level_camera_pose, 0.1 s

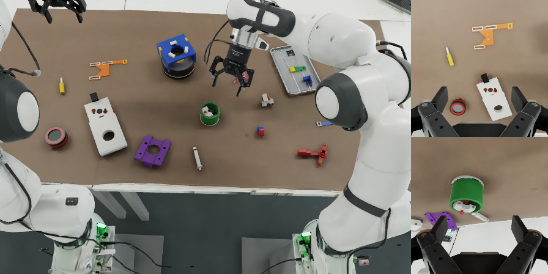R 87 927 637, -29 75 -59, 91 2 -42, 87. L -412 726 747, -1 100 -4, 100 1 4, 88. Camera 1031, 2 90 44, 100 -2 0
R522732409471575441591502458087 L397681437499600496600501504088

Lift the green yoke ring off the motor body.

R516734409468573439589501455087
